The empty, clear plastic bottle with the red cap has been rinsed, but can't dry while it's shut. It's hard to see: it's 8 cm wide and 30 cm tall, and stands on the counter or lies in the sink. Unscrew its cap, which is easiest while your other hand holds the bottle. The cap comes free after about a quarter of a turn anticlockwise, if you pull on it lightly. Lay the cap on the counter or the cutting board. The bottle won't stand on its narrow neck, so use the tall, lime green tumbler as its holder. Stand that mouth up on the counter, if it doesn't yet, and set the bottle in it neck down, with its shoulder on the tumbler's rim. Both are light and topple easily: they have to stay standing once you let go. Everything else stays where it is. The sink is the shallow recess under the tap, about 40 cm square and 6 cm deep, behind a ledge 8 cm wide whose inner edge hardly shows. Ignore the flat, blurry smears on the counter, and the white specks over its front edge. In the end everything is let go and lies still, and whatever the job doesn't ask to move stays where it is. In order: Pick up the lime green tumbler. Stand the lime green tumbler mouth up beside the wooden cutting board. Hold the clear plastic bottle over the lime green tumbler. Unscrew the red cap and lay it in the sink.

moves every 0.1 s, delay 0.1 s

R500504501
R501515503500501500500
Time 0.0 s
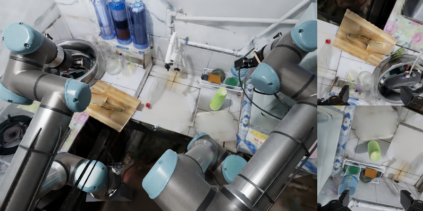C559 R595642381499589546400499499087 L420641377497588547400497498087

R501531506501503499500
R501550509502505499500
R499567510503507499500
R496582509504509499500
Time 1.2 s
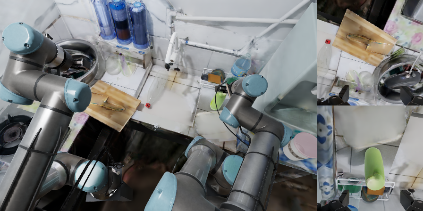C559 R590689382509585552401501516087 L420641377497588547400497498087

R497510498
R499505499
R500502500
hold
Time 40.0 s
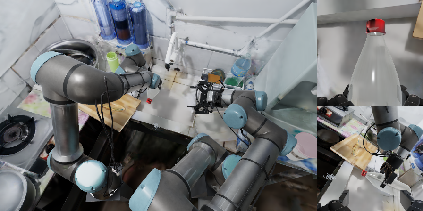C559 R539682371429556542513452587087 L499736419536593489410538520078

L497458465486466493490
L497456461484464492490
L496454458482462492490
L496454455481461491490
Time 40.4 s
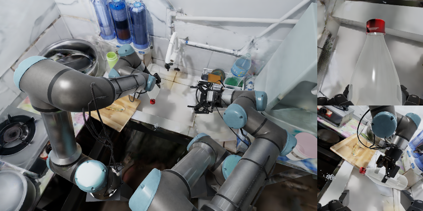C559 R539682371429556542513452587087 L498726412544589490410543491078

L495454452479461491490
L494455451478461491490
L494457450477462491490
L494460450476464491490
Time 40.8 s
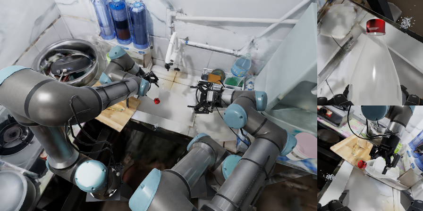C559 R539682371429556542513452587087 L497715401553584492422544456078

L494463451476466491490
L494466452477468491490
L494469455478470492490
L494473458479473493490
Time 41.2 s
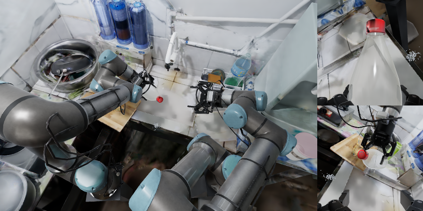C559 R539682371429556542513452587087 L495704388562578492445536425078

L495477463481477494490
L495482468483481494490
L496486474487485495490
L497490481490489497490
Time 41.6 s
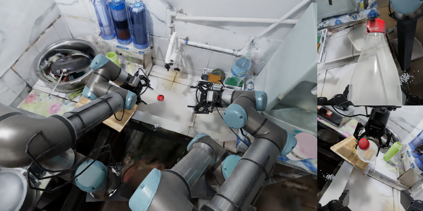C559 R539682371429556542513452587087 L493699380566574493460527412078

L498494487494493498490
L499497493496496499490
L500499496
L500500498
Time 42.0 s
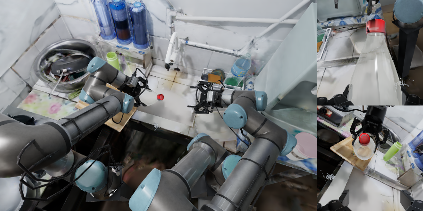C559 R539682371429556542513452587087 L493697377568573493467522408078

hold
hold
hold
hold
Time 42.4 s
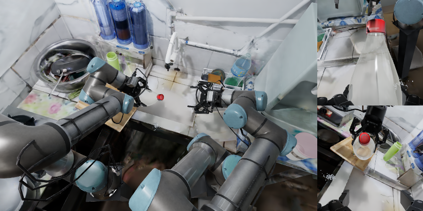C559 R539682371429556542513452587087 L493697376569572493468521408078

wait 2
R497499499502498498500
R489497496508491492500
R477493492516481483500
R463487487525471475500
R451478483534462469500
R442470479541458467500
